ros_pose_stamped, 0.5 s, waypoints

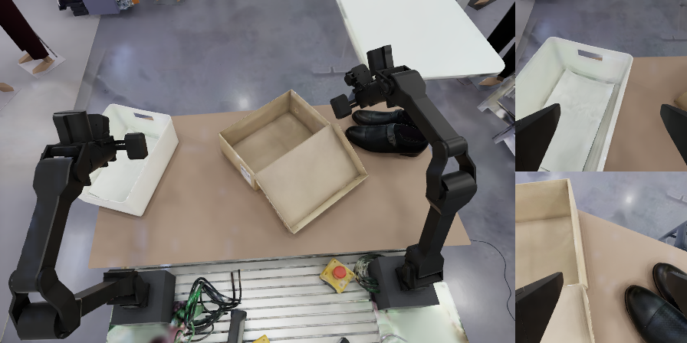R 501 -270 216, 55 22 -80, 41 -91 3, 86. L 348 384 287, 77 -2 -64, -2 -100 1, 86. Camera -116 34 902, 49 -1 -87, -6 -100 -2
right_pose: {position: {x: 0.5013, y: -0.2702, z: 0.2163}, orientation: {x: -0.927, y: -0.206, z: -0.309, w: 0.050}}
right_gripper: {position: 0.0860}
left_pose: {position: {x: 0.3483, y: 0.3843, z: 0.2869}, orientation: {x: 0.906, y: -0.006, z: 0.423, w: 0.010}}
left_gripper: {position: 0.0858}

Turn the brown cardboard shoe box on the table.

right_pose: {position: {x: 0.5318, y: -0.2083, z: 0.1496}, orientation: {x: -0.922, y: -0.283, z: -0.256, w: 0.072}}
left_gripper: {position: 0.0860}
